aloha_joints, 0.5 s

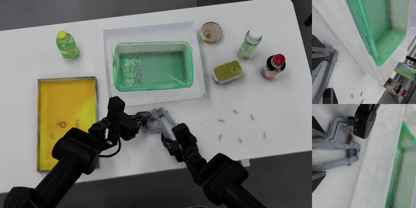R joints -3 -23 41 -94 -30 27 -18, 420 -52 20, 70 32 -64, 42 -91 0, 55. L joints -30 27 -61 -64 52 9 -23, 478 31 34, 40 -77 -50, -71 -61 36, 3. Camera 144 24 1368, 27 -2 -96, -7 -100 0
[-0.531, 0.472, -1.072, -1.124, 0.902, 0.155, -0.400, 0.03, -0.058, -0.399, 0.721, -1.639, -0.521, 0.472, -0.315, 0.51]

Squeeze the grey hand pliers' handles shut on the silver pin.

[-0.522, 0.630, -1.020, -1.494, 1.023, 0.358, -0.148, 0.00, -0.018, -0.444, 0.706, -1.742, -0.544, 0.510, -0.344, 0.65]
